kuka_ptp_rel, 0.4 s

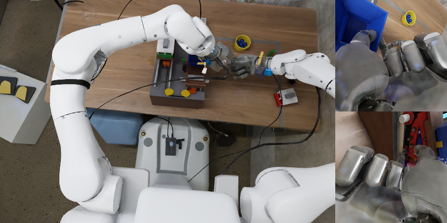R joints 65 -66 -147 -103 92 -24 22, 492 -151 202, -32 90 -29, -32 18 93, 26, tips -61 -143 236, -58 -178 236, -29 -143 139, -8 -144 134, 11 -149 126. L joints -42 24 91 -94 51 -53 -23, 507 -83 265, 71 18 -69, -7 -94 -32, 0, tips -57 161 215, -57 171 216, -33 153 124, -12 156 120, 8 161 112. Camera 107 43 1037, 20 2 -98, 8 -100 0

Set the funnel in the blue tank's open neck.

R: GRIP(28.3)
L: PTP_REL {A1 0.11, A2 0.04, A3 0.09, A4 0.04, A5 -0.01, A6 -0.01, A7 0.01}
L: GRIP(10.0)
L: SET_thumb({thumb_x -2.5, thumb_y -3.9, thumb_z 2.0})
L: SET_index({index_x -1.1, index_y 2.6, index_z 1.2})
